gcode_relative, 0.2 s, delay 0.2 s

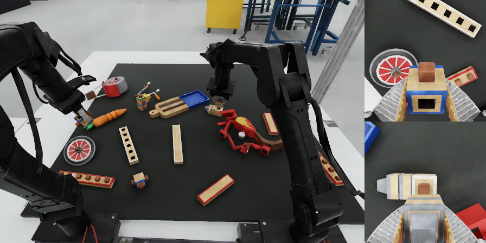R 494 -125 92, 28 -7 -96, -33 -94 -3, 31. L 241 319 203, 22 -14 -97, -56 -83 -1, 31. Camera -195 -3 566, 75 4 -66, 4 -100 -1

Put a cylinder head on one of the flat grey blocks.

T1 G91 G1 X7.0 Y-1.0 Z-0.7 A0.0 B0.0 C-0.5 S0.0
T2 G91 G1 X0.0 Y0.0 Z0.0 A0.0 B0.0 C0.0 S0.0
